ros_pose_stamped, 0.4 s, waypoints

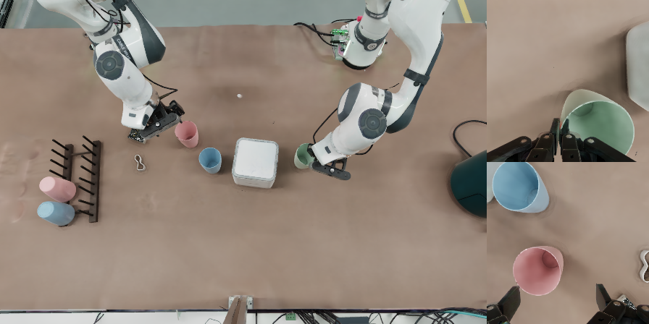R 418 -236 164, -4 13 -99, 49 -86 -13, 84. L 512 278 105, -13 -13 -98, -27 -95 16, 3. Camera 873 34 1054, -35 -1 -94, 0 100 -2
right_pose: {position: {x: 0.4181, y: -0.2360, z: 0.1643}, orientation: {x: -0.965, y: -0.254, z: 0.003, w: 0.068}}
right_gripper: {position: 0.0843}
left_pose: {position: {x: 0.5120, y: 0.2781, z: 0.1052}, orientation: {x: 0.985, y: -0.143, z: -0.057, w: 0.075}}
left_gripper: {position: 0.0032}

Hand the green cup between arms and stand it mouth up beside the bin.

right_pose: {position: {x: 0.4171, y: -0.2250, z: 0.1542}, orientation: {x: -0.963, y: -0.263, z: 0.018, w: 0.063}}
right_gripper: {position: 0.0849}
left_pose: {position: {x: 0.5262, y: 0.2668, z: 0.0911}, orientation: {x: 0.983, y: -0.168, z: -0.038, w: 0.059}}
left_gripper: {position: 0.0000}
